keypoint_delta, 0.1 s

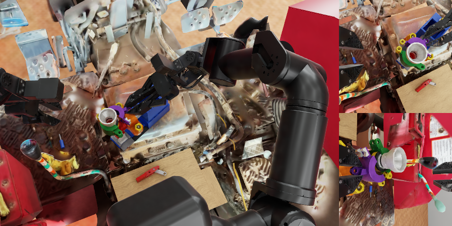R -121 906 454, -80 49 -35, -40 0 91, 16. L -313 808 388, 23 96 17, -3 18 -98, 28. Camera 1167, 0 90 44, 100 0 0

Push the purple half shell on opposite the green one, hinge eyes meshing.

R500502495492499514505500485 L500500500500500500500500500
